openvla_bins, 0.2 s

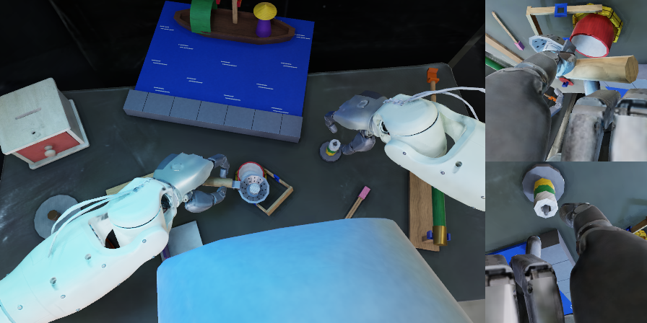R 222 -54 776, 0 36 93, 29 89 -34, 35, tips -44 -74 199, -40 -115 198, -20 -77 98, -1 -80 91, 17 -86 81. L -40 44 711, 46 26 85, -4 -95 31, 16, tips -43 86 193, -42 110 193, -20 75 101, 1 78 94, 18 84 83. Camera 791, 0 -36 -93

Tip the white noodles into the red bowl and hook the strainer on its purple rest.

128 128 128 128 128 128 98 128 128 128 128 128 128 128 128 128 128 128 128 128 128 128 126 130 131 127 122 129 0 128 128 128 128 128 128 128 128 128 128 128 128 128 128 128
